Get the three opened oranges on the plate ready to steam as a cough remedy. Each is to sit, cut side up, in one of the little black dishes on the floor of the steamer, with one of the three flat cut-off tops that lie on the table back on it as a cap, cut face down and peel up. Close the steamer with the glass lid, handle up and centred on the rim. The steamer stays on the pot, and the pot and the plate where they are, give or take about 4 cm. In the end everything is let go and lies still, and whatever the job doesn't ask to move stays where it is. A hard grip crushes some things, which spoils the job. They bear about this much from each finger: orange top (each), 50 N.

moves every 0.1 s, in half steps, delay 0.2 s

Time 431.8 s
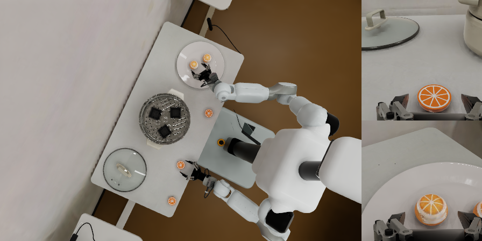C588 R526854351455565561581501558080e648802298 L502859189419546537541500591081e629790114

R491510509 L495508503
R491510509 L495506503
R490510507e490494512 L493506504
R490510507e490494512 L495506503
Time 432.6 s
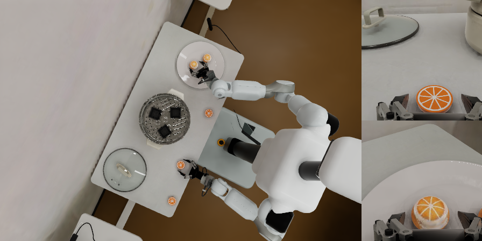C588 R523858356455565562582501558080e645801300 L499862191419546537541500591081e626792115

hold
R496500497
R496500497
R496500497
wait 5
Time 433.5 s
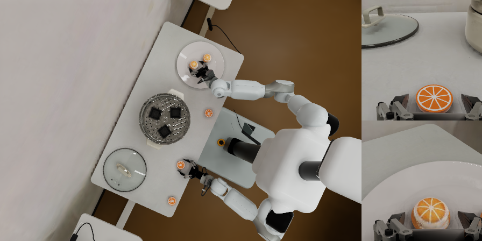C588 R522858357455565561581501558080e644801301 L499862191419546537541500591081e625792115

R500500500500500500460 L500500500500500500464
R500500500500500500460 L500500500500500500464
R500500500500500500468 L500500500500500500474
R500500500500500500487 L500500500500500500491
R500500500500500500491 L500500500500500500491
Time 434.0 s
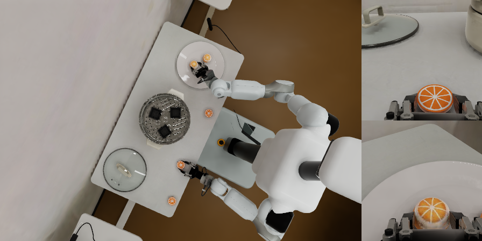C588 R522858357455565561581501558047e644801301 L499862191419546537541500591054e625792115

R500500500500500500491 L500500500500500500491
R500500500500500500491
R500478500 L498476501497504504490
R500454500 L498454501493508508490
R493428495501498502490 L491432504487512520490
R486416489502494504490 L490424507482516527490
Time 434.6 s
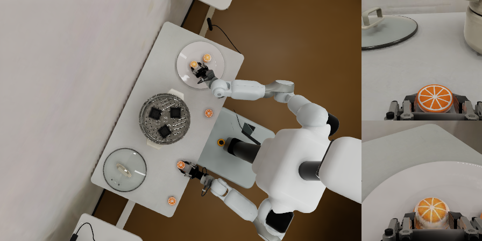C588 R522855356455565561581501558047e644801301 L499858191419545538544504590054e624791113

R476422478503488505490 L492444511483514524490
R471432474503486505490 L494462510487512520490
R471438468502484504490e500474540 L494474510488512517490
R479458479503488501490e499472543 L496482504492508511490
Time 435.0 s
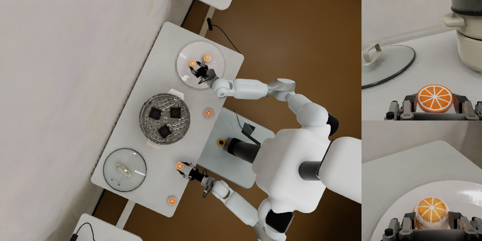C588 R517840350448564557576503565047e645798305 L497846192416535541551524583054e622787107

R480454487505488502490 L496484506492506511490
R476448474504486503490 L493478508488508517490
R469438464502484504490 L494476510489512519490
R478458478501488502490e494468541 L494484505493508513490
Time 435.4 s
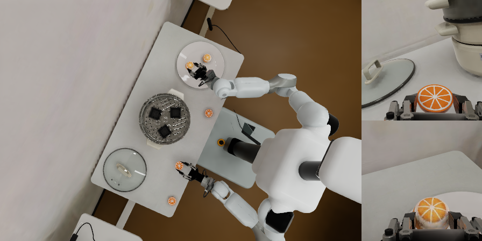C588 R513832346443562554570503571047e644795310 L496842193415531543552534578054e620786105

R478458478501488502490e494460550 L495490503490506512490
R475448477504484500490 L494484505487508515490
R468438467504482503490 L492480506488510517490
R478460478502488504490e490466534 L495488503492508511490
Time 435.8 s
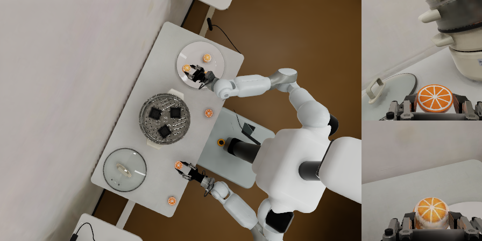C588 R508823339437562548563503578047e642790316 L495838194415525546553545572054e618785103

R478464473501488502490e488458539 L495488503490508512490
R473456469504482498490 L494482505488510517490
R465442461503480501490 L492480506487510518490
R465448457501480502490 L492480506485510519490
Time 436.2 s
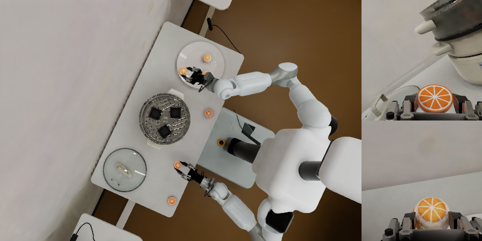C588 R502815332432561541554503584047e639784321 L494834195416519551552556565054e614784100

R463452453501480502490e473454536 L492478506486512521490
R467458456502482499490e473446540 L492482506487512518490
R468456462504480498490 L491482504485512519490
R465456457502478499490 L490476507485512523490
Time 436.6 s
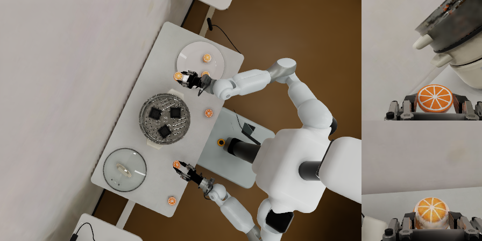C588 R495807323427561531541504591047e634778325 L492830197418514556548569554054e610782098

R471468465502484499490 L493482504488510517490
R471470459499482498490e469454522 L491482504487510518490
R464472446498478496490e464444527 L490474507481514525490
R476472478504486498490 L491482504488510517490
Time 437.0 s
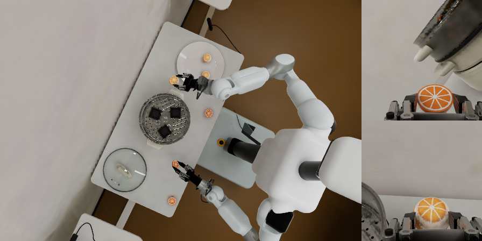C588 R488800312424563518525504597047e628771329 L491824199422507562540583540054e605780095

R476478474501488497490 L491482504489508519490
R471482454500482496490 L488476508484512526490
R462478441499478498490e456444515 L485470510481514529490
R463480447501480497490e456438515 L485470510479514530490
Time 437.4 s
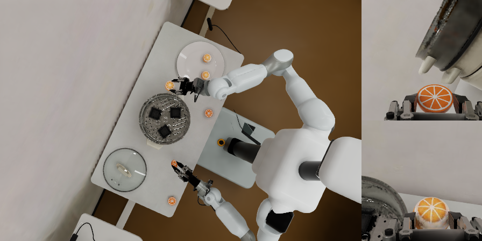C588 R484797305424564510516503599047e622764332 L489820200426502567530591530054e601778093

R463488453503484496490 L486472512481514529490
R462492450502484499490 L486472512482514531490
R465504444502484499490 L484474512483512533490
R468512449502488499490e459470494 L484476512485512532490
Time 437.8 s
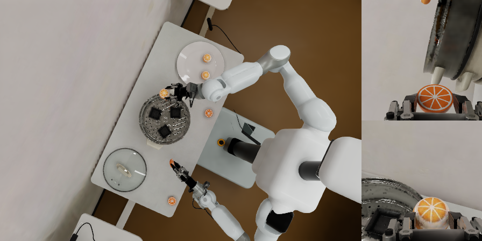C588 R476794294424565500502503600047e614756333 L487813203434496575510598515054e594776092

R471520450502490499490e461472493 L482476513485512532490
R472526453502492499490 L481476512483510533490
R474532457 L482476513485510532490
R476536456500496500490e466486486 L480478514486510534490
